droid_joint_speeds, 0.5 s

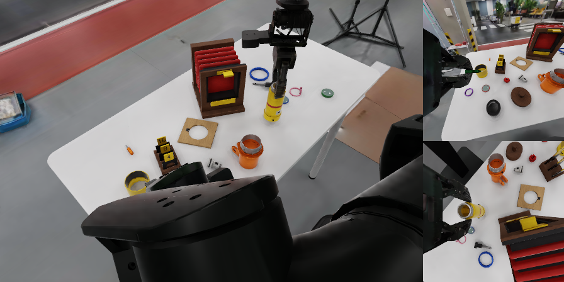R joints -100 -24 113 -77 -119 67 -18, 455 -133 136, 0 0 -100, 68 -73 0, 54. L joints 23 111 -20 -127 11 22 10, 429 383 152, 68 -13 -72, -70 16 -69, 8. Camera 73 535 789, 45 -44 -77, -70 -71 0

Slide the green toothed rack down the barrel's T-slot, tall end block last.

[-0.01, -0.11, 0.08, -0.07, -0.99, -0.37, -0.86, 0.86, 0.01, 0.42, -0.13, -0.18, -0.42, -0.01, 0.03, 1.00]
